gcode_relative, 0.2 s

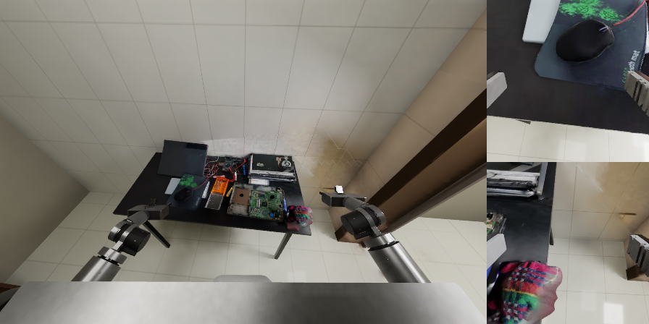R 537 -447 236, 74 -5 -67, -5 -100 2, 78. L 509 425 166, 74 1 -67, 1 -100 0, 78. Base. Camera 80 1 903, 72 0 -70, 0 -100 1

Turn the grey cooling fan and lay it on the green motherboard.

M100 (base) 10.1 1.2 0.0
